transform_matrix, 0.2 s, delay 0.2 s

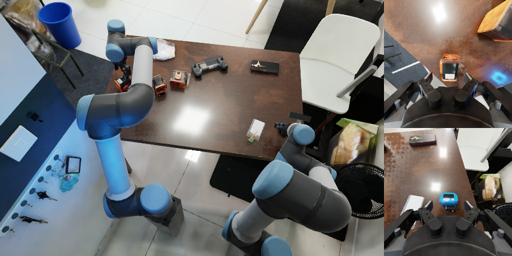R 579 -175 73, 54 8 -84, 13 -99 0, 85. L 513 730 116, -18 7 -98, -39 -92 0, 84. Camera -133 31 1195, 41 18 -89, 40 -91 0
right matrix: 0.831 0.132 0.540 0.579 0.108 -0.991 0.076 -0.175 0.546 -0.005 -0.838 0.073; gripper: 0.085
left matrix: 0.905 -0.386 -0.180 0.513 -0.379 -0.923 0.073 0.730 -0.194 0.002 -0.981 0.116; gripper: 0.084

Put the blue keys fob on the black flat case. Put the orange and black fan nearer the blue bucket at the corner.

right matrix: 0.832 0.122 0.541 0.602 0.100 -0.993 0.070 -0.171 0.546 -0.004 -0.838 0.036
left matrix: 0.891 -0.420 -0.175 0.504 -0.412 -0.908 0.082 0.732 -0.193 -0.001 -0.981 0.072
